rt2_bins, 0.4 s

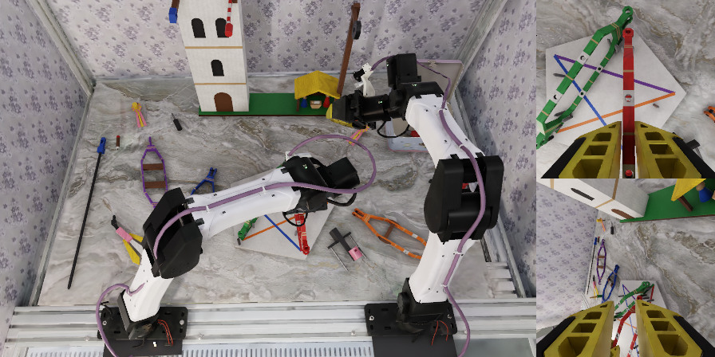R 435 -147 200, 25 81 -53, 23 -58 -78, 18. L 257 -58 119, 43 5 -90, 10 -99 -1, 10. Camera -152 2 953, 49 1 -87, -1 -100 -2

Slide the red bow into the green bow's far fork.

0 128 128 128 128 128 128 206 128 131 122 134 96 128 255
